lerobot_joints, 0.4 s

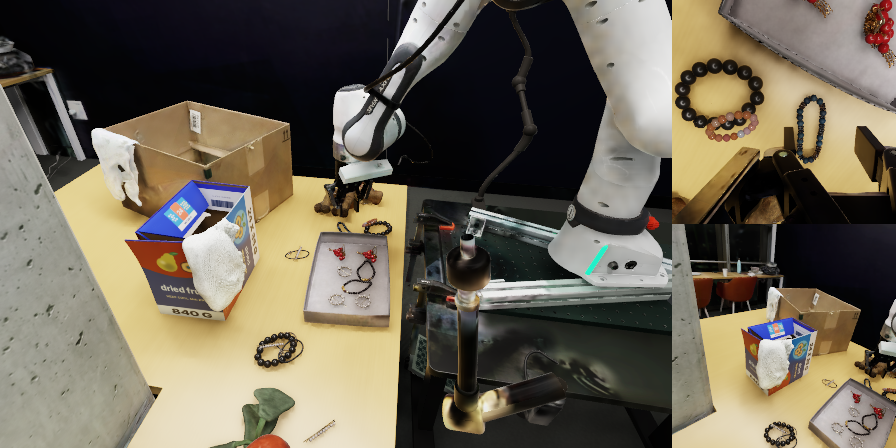R joints -8 37 -7 -118 8 156 34, 560 -152 95, 0 0 -100, 82 58 0, 48. Camera 404 752 683, 17 -80 -57, -98 -21 0
{"j1.pos": -8.2, "j2.pos": 37.0, "j3.pos": -6.5, "j4.pos": -118.4, "j5.pos": 8.0, "j6.pos": 155.7, "j7.pos": 34.1, "grip.pos": 55}

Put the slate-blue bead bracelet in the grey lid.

{"j1.pos": -10.2, "j2.pos": 46.7, "j3.pos": -6.2, "j4.pos": -109.7, "j5.pos": 9.0, "j6.pos": 156.0, "j7.pos": 34.5, "grip.pos": 54}
